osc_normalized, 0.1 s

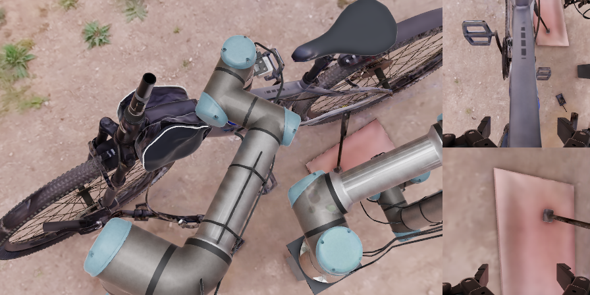R 137 -607 156, 18 0 -98, 98 5 18, 88. L 474 -195 674, 0 0 -100, -100 9 0, 88. Camera 50 76 2066, 23 -12 -97, -48 -88 0

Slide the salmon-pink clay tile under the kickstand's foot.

[0.000, 0.000, 0.000, 0.000, 0.000, 0.000, -1.00, -0.005, 0.000, 0.089, 0.000, 0.000, 0.000, -0.99]
